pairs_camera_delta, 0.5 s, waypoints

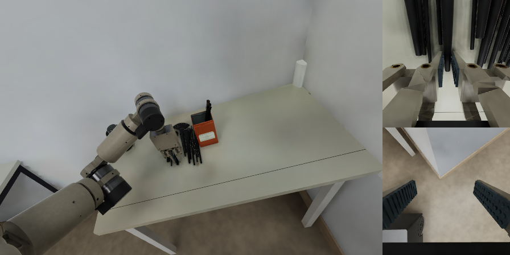R 662 536 434, 44 32 84, 84 20 -51, 76. L -61 132 761, 25 67 70, 96 -25 -10, 11. Base. Head 32 50. Camera 624, -25 -67 -70

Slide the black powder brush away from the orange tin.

R: position x=+0 y=+0 z=+0 | L: position x=-1 y=+3 z=-17 rotation rx=+0.6 ry=-0.1 rz=+0.1 grip=-11 | base forward=+0 left=+0 turn_left=+0.0 | head pan=-0.3 tilt=+0.0
